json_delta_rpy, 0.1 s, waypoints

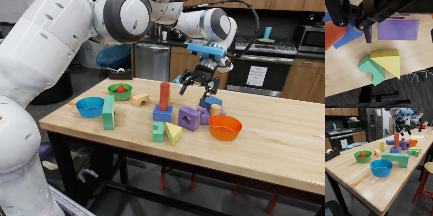R 506 -225 126, -70 14 -71, -18 -98 -2, 88. Camera -130 -422 446, 78 39 -49, 46 -89 3

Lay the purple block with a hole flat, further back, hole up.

{"arm": {"position": {"x": 13.0, "y": -4.9, "z": -29.9}, "rotation": {"roll": -0.7, "pitch": 1.1, "yaw": -0.8}}}
